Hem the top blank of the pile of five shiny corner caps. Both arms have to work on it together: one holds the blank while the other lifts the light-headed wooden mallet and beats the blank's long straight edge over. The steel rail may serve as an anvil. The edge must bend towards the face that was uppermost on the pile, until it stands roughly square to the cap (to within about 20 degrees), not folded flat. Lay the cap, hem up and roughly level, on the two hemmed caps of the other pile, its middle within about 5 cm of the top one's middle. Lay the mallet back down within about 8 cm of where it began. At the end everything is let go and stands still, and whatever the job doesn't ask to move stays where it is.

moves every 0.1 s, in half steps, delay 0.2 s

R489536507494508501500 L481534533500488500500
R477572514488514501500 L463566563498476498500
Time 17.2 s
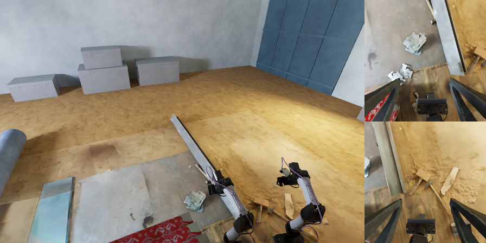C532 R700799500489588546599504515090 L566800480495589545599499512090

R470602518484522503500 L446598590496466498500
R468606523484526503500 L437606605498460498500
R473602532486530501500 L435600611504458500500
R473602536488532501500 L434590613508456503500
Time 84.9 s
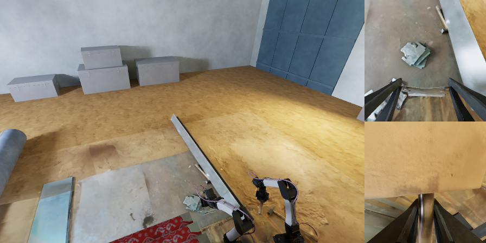C532 R680873509520598501589483457025 L550842490487579560598501520084

R510546503 L441554415423542534490
R510550497 L441550415423542534490
R511552491 L435552412423544530490
R511552487 L427554410424544526490
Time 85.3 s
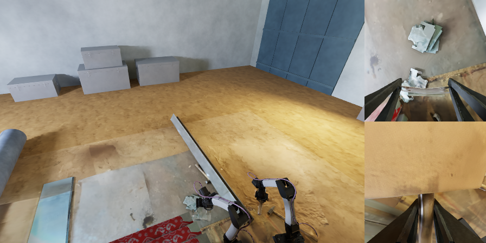C532 R680877512519598502589484457025 L542848481482591537598519500084

R511554487 L412572398425546514490
R509554487 L405588390426550502490
R509552487 L399598387426554494490
R509552485 L401602387427558488490
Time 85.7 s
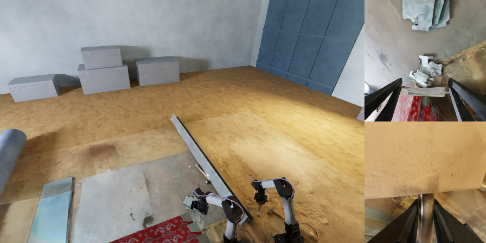C532 R680884512519598502589484457025 L529857470476597511593526473084

R509550485 L419598409437554489490
R509550485 L434596424445548489490
R509542485 L464590449462534493490
R509534485 L481586464476520496490
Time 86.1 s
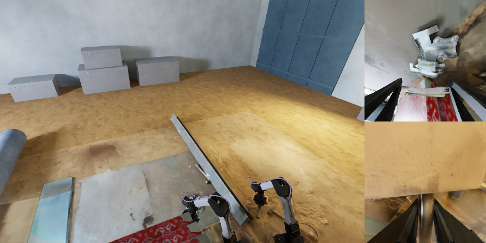C532 R680891512519598502589484457025 L512872456481597486584509447084

R509528483 L494578475486510499490
R511524483 L502578478488504499490
R512526481 L512576473488500495490
R512526477 L516572471488498495490
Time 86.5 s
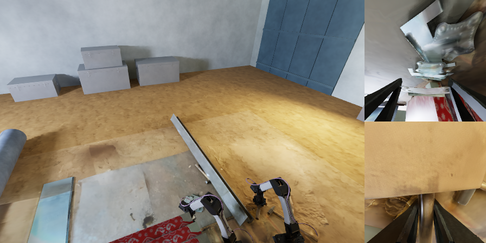C532 R680895513518598503589485457025 L507885454478596480577504436084

R512528477494502500490 L519560469488498495490
R512526477494502500490 L519548469488498495490
R512522477 L519536469489498493490
R512516477 L521528468489498493490
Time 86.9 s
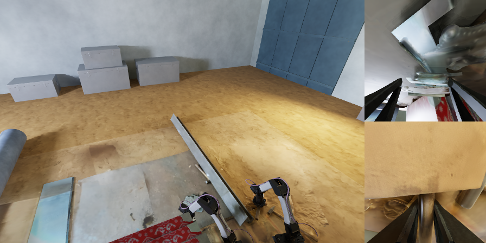C532 R680897513518598503589485457025 L506892454478595480576505436084

R512512477494502501490 L523522466487496493490
R512512477494502500490 L525522466487496491490
R512512477494502500490 L527522464487496491490
R514512477494502500490 L527522464487496491490
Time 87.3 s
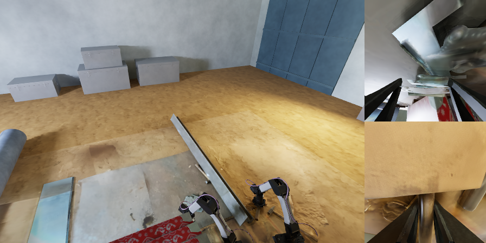C532 R680898513518598504589485457025 L505894455476595481576506435084

R512508479494502500490 L527518466487496491490
R507506487 L520512476491496493490
R502502496 L511504487494498496490
L506500495
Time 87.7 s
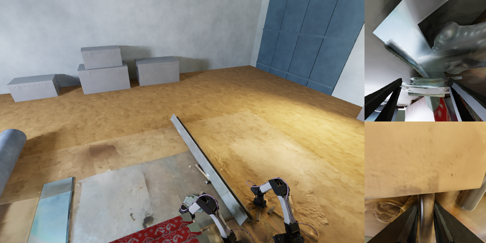C532 R681900510518598502589484456025 L508896451479595477577501436084

L504500496
hold
hold
hold
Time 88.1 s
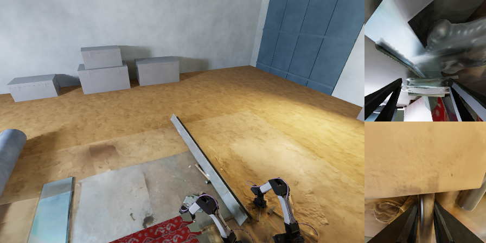C532 R681900510518598501589484456025 L509896450480595475577499436084

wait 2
R500500500500500500522 L500500502500500500514
R500500500500500500522 L500498502500500500506
R500500500500500500520 L498500502500500500506
L498500502
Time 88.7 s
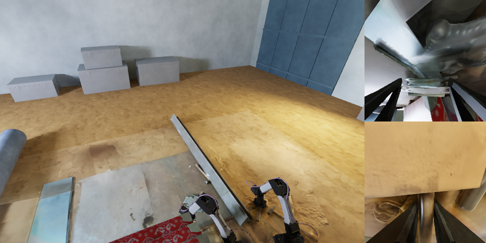C532 R681900510518598501589484457035 L509896450481595475577499436086

hold
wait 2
R500480498 L505488510
R500458498 L511476517
R500426498 L512442523
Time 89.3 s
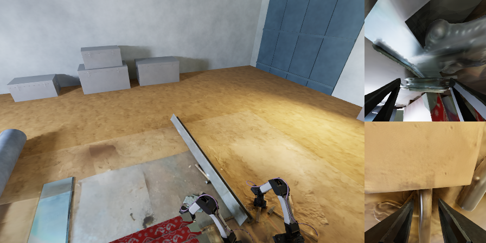C532 R681900510518598501589484457046 L509896450481595474577498437089

R500394502 L510410525
R498372504 L503370530506502504500
R498366502 L498346530505502506500
R500368496 L502342522
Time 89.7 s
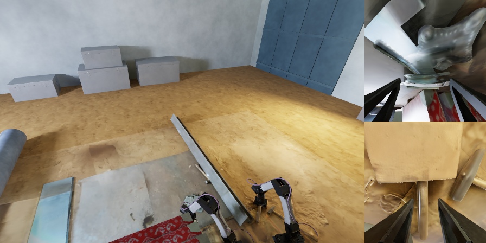C532 R681891510518598501589484457046 L512891450483595472578496437089

R503370488 L513346515
R505406484494500498500 L520394506
R505442484494500498500 L520440500
R505474482494500498500 L518474498
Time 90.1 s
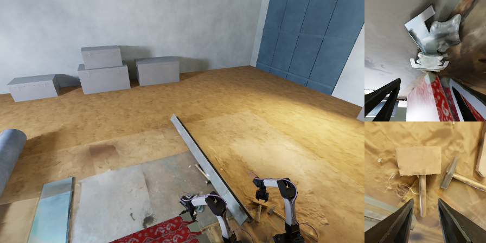C532 R681873512517598504589486456046 L509868454479595476578501437089

R503484486 L514486501
R500484494 L505486508
R500486498 L503486510
R500486500 L501486510
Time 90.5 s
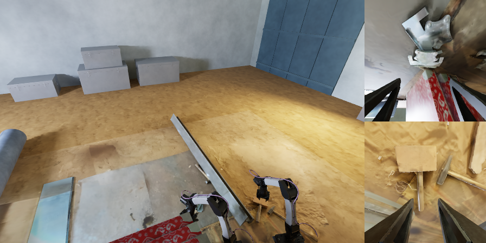C532 R681869510518598500589484457046 L512865453482595473578497438089

R500486504 L497486508
R498488506 L496488506
R498492506 L496492504
R500498504 L498496504
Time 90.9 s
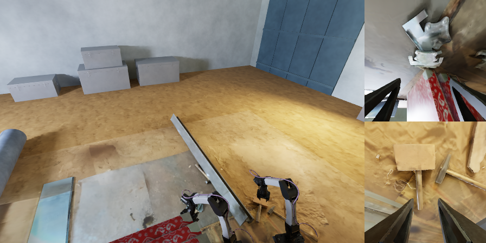C532 R682868510518598500589484457046 L512863454481595474578498437089

hold
hold
hold
hold
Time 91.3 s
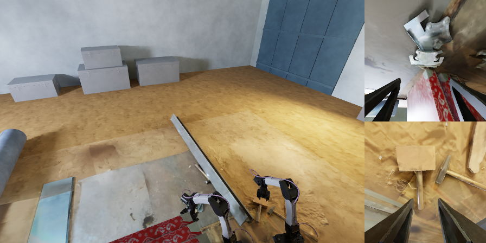C532 R681867510518598501589484457046 L512863454481595474578498437089

hold
hold
hold
hold
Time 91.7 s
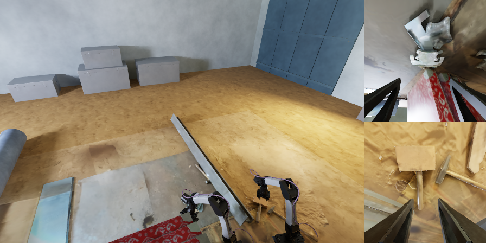C532 R682867510518598501589484457046 L512863454481595474577499437089

hold
hold
hold
hold
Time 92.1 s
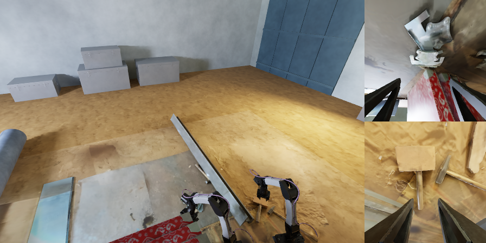C532 R682867510518598501589484457046 L512863454481595474578499437089

hold
hold
hold
hold
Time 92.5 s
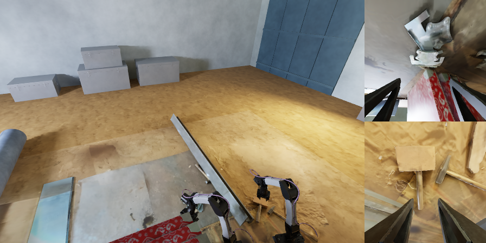C532 R682867510518598501589484457046 L512863454481595474578499437089

done
